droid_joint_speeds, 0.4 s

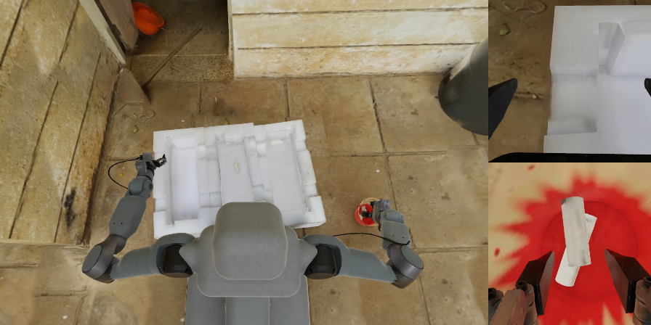R joints -79 24 8 56 66 -27 -20, 246 -684 51, 24 -4 -97, -17 -99 0, 45. L joints 76 -28 -22 -92 -68 17 -11, 527 507 254, 78 8 -61, 11 -99 1, 101. Camera -15 10 1568, 36 1 -93, 1 -100 0

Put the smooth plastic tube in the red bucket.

[-1.40, -0.89, 0.54, 0.63, 1.12, 0.40, 0.19, 0.55, 0.00, 0.00, 0.00, 0.00, 0.00, 0.00, 0.00, 0.00]
